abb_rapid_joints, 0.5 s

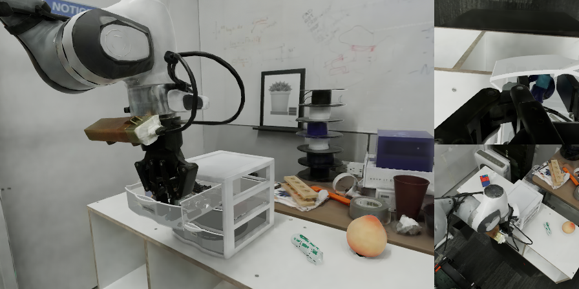R joints 1 5 -5 -134 -6 140 -4, 515 -49 135, 1 -6 -100, -6 100 -6, 32. Camera 230 -414 339, 74 64 -19, 65 -76 -4
MoveAbsJ [0.9,5.2,-5.2,-133.6,-5.9,140.0,-3.9], vmax, fine, tool0;
g_MoveTo 31.6;

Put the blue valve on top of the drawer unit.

MoveAbsJ [1.0,6.2,-5.2,-132.8,-5.9,140.0,-3.3], vmax, fine, tool0;
g_MoveTo 0.0;
